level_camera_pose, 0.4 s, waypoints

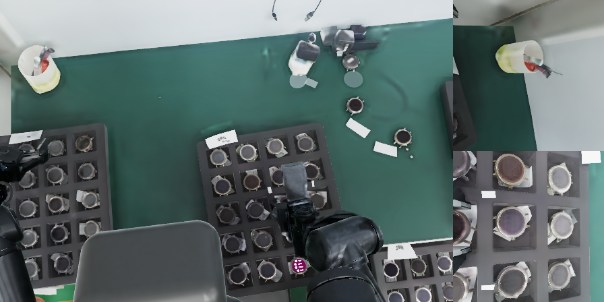R 144 1226 212, -6 90 43, 99 -1 15, 42. L -448 1110 342, 13 59 80, 99 -1 -16, 107. Camera 1245, 0 96 27, 100 0 0
R536806303494590543599499515042 L388778336513559580599499484107

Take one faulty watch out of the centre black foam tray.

R536806303493590543599500516031 L388778336513559580599499484075
